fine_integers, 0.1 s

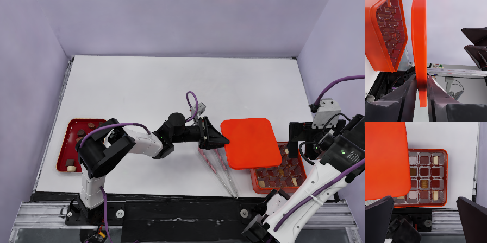R 144 -363 268, 70 -3 -71, 2 -100 6, 83. L 212 -149 157, 10 -99 -8, -1 -9 100, 11. Camera -186 -1 951, 52 0 -86, -1 -100 0
14428,-36330,26817,28606,674,11674,8347,21236,-14906,15695,16539,650,947,1127

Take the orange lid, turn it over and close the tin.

14176,-35584,25576,29516,666,11176,8432,17938,-17566,14577,16908,359,166,0
